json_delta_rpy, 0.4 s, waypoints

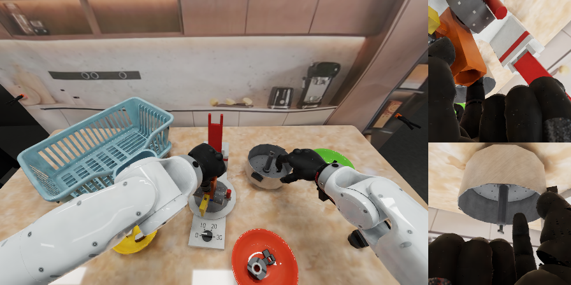R 507 -220 126, 8 51 -86, -100 2 -8, 30, tips -7 -133 186, -7 -167 185, -10 -141 106, 3 -138 95, 18 -131 88. L 439 4 186, -8 -18 -98, 95 -33 -2, 25, tips -4 135 182, -2 172 178, -14 141 92, 4 140 85, 17 139 82. Camera 170 -9 615, 70 1 -71, 1 -100 0

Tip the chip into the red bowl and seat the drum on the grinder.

{"right": {"position": {"x": 27.0, "y": 4.2, "z": 15.1}, "rotation": {"roll": -8.5, "pitch": 0.8, "yaw": 1.8}, "grip": 0.36, "thumb": {"thumb_x": 0.8, "thumb_y": -0.7, "thumb_z": -0.4}, "little": {"little_x": -0.1, "little_y": -0.1, "little_z": -0.1}}, "left": {"position": {"x": 5.6, "y": 44.4, "z": 28.2}, "rotation": {"roll": -0.5, "pitch": -1.0, "yaw": 4.0}, "grip": 0.06, "thumb": {"thumb_x": -0.3, "thumb_y": 0.1, "thumb_z": 0.0}, "index": {"index_x": -0.3, "index_y": 0.5, "index_z": 0.3}, "middle": {"middle_x": -0.1, "middle_y": 0.1, "middle_z": -0.1}}}
